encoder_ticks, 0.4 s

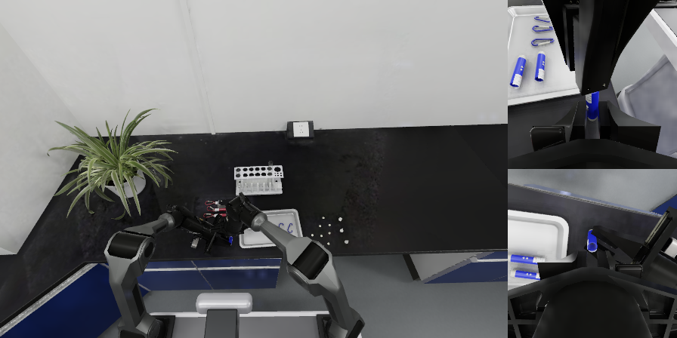R joints 46 120 -101 9 67 30, 301 51 104, 5 21 -98, -23 95 19, 12. L joints -11 117 -62 -60 62 -52, 295 71 44, -17 -75 -64, -98 17 7, 12. Camera -56 -58 921, 63 2 -77, 0 -100 -3
2571,3412,898,2147,2805,2384,12,1927,3384,1346,1361,2756,1458,12

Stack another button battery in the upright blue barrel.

2504,3349,1010,2093,2742,2465,13,1927,3384,1346,1361,2756,1458,0
